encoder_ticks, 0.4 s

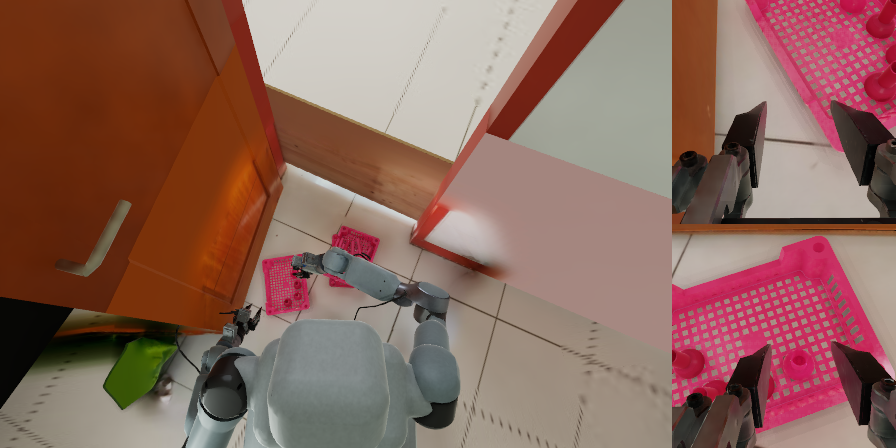R joints -25 77 -48 72 19 -30 -27, 382 188 116, 6 61 -79, 100 -9 0, 41. L joints 115 -69 -44 -100 -12 4 21, 219 333 103, 69 -18 -71, -26 -97 0, 41. Camera 72 -5 1491, 36 2 -93, 5 -100 0
1760,2922,1500,2869,2266,1706,1744,41,3351,1263,1548,906,1916,2096,2283,41

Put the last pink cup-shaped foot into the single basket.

1755,2879,1509,2916,2297,1756,1749,42,3351,1263,1548,906,1916,2096,2283,42
